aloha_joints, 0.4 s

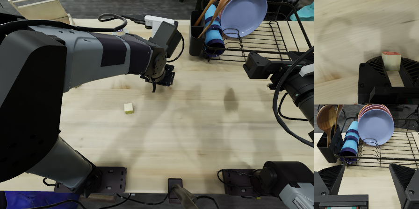R joints 1 35 22 -3 0 0, 309 -244 221, 97 1 -25, 1 -100 0, 92. L joints -33 101 60 -25 -8 -17, 349 52 35, 40 -9 -91, -25 -97 -1, 28. Camera 20 56 526, 41 1 -91, 2 -100 0
[-0.578, 1.770, 1.048, -0.444, -0.140, -0.292, 0.31, 0.011, 0.603, 0.391, -0.046, -0.003, 0.004, 0.99]

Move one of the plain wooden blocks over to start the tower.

[-0.595, 1.739, 1.027, -0.402, -0.137, -0.276, 0.23, 0.011, 0.603, 0.391, -0.046, -0.003, 0.004, 0.99]
